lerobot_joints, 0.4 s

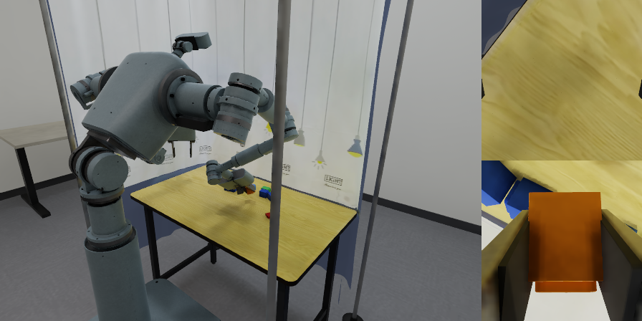R joints 19 103 -38 -86 -160 -90 99, 474 -50 62, 77 -5 -63, -28 87 -41, 30. L joints -156 -98 93 -111 10 132 -42, 448 423 145, -1 1 -100, 68 -74 -1, 88. Camera -547 -847 686, 72 60 -34, 64 -77 0
{"right_j1.pos": 19.5, "right_j2.pos": 103.3, "right_j3.pos": -38.0, "right_j4.pos": -85.8, "right_j5.pos": -159.9, "right_j6.pos": -90.4, "right_j7.pos": 99.0, "right_grip.pos": 34, "left_j1.pos": -156.1, "left_j2.pos": -98.2, "left_j3.pos": 93.2, "left_j4.pos": -110.8, "left_j5.pos": 9.8, "left_j6.pos": 131.5, "left_j7.pos": -41.8, "left_grip.pos": 100}

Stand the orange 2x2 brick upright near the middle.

{"right_j1.pos": 11.6, "right_j2.pos": 112.4, "right_j3.pos": -41.8, "right_j4.pos": -72.0, "right_j5.pos": -164.5, "right_j6.pos": -88.4, "right_j7.pos": 129.5, "right_grip.pos": 28, "left_j1.pos": -156.1, "left_j2.pos": -98.4, "left_j3.pos": 93.5, "left_j4.pos": -110.7, "left_j5.pos": 9.9, "left_j6.pos": 131.5, "left_j7.pos": -42.0, "left_grip.pos": 99}
